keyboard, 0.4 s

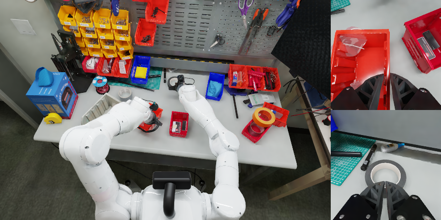R 91 1007 876, -14 60 79, 98 0 17, 0. L -53 981 570, 19 91 37, 85 4 -53, 10. Camera 1089, 1 84 55, 100 -1 0

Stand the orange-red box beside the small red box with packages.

L> f18 x10
